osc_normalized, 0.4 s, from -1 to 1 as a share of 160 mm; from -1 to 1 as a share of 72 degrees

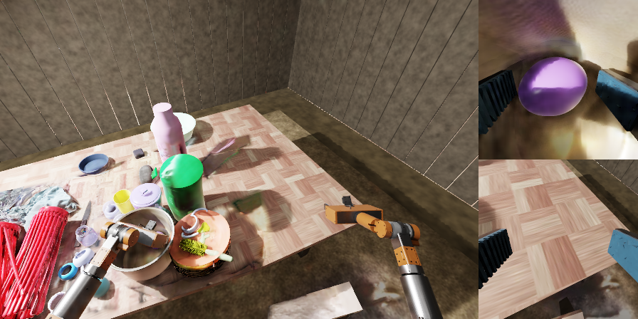R 599 -392 130, 74 0 -68, 2 -100 3, 88. L 511 334 44, 42 -13 -90, -30 -95 -1, 76. Base. Camera 58 2 885, 73 0 -68, 1 -100 0

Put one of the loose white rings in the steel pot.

[0.000, 0.000, 0.000, 0.000, 0.000, 0.000, -1.00, -0.156, 0.136, 0.457, 0.038, 0.046, 0.090, -0.73, 0.000, 0.000, 0.001]
